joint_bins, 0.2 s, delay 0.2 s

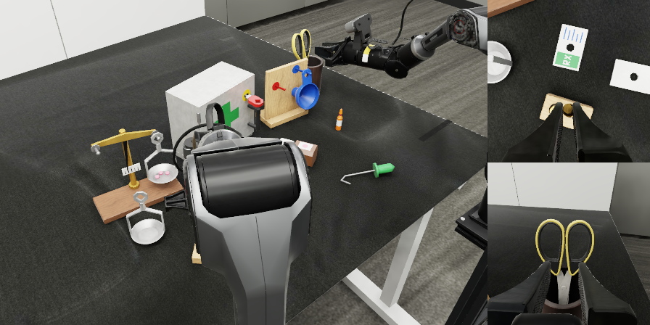R joints -17 120 -72 -41 -46 27, 573 -427 160, 98 13 -14, 13 -99 0, 28. L joints -25 94 -55 4 32 -4, 322 152 102, 33 -16 -93, -47 -88 -2, 8. Camera -143 470 685, 59 -50 -64, -65 -76 -1

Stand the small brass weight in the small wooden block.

128 128 128 128 128 128 70 128 128 133 127 124 130 2
